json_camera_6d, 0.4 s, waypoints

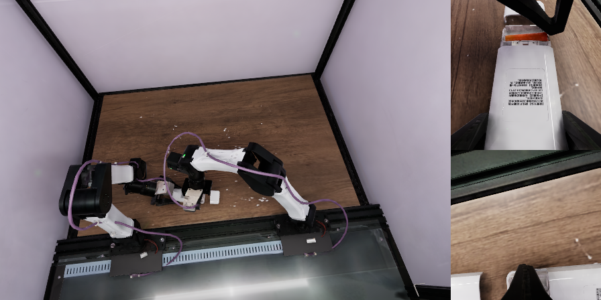R -103 198 906, -2 79 61, -99 -9 9, 0. L -194 180 939, 84 30 45, -6 88 -47, 53. Camera 921, -2 -48 -88
{"right": {"position": [-0.103, 0.198, 0.906], "rotation": [-0.124, 0.604, -0.787, -0.992, -0.090, 0.087], "gripper": 0.000}, "left": {"position": [-0.194, 0.180, 0.939], "rotation": [0.538, -0.362, -0.761, -0.064, 0.883, -0.466], "gripper": 0.053}}

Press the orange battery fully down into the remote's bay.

{"right": {"position": [-0.104, 0.183, 0.920], "rotation": [-0.138, 0.639, -0.757, -0.990, -0.110, 0.087], "gripper": 0.000}, "left": {"position": [-0.196, 0.184, 0.941], "rotation": [0.559, -0.361, -0.747, -0.068, 0.878, -0.475], "gripper": 0.012}}
